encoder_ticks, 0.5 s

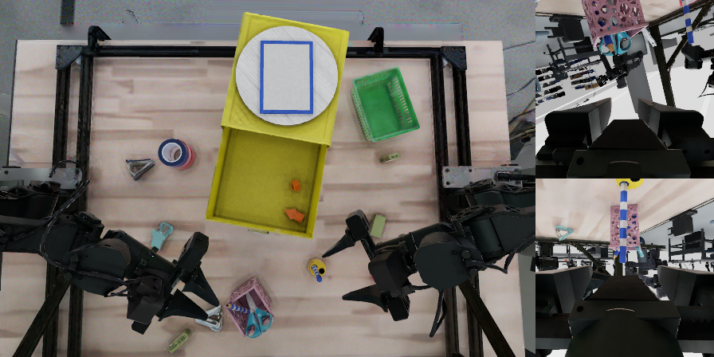R joints 20 66 25 15 -5 -1, -133 -136 151, -39 82 -43, -91 -42 2, 78. L joints -19 82 26 45 17 19, -178 99 180, -57 -80 -17, 75 -60 27, 30. Camera 1 3 699, 8 -2 -100, 0 -100 2
2274,2795,2327,2216,1990,2035,78,1830,2986,2346,2559,2236,2263,30

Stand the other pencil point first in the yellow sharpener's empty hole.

2274,2795,2327,2216,1990,2035,79,1944,3239,2404,2718,2545,2187,30
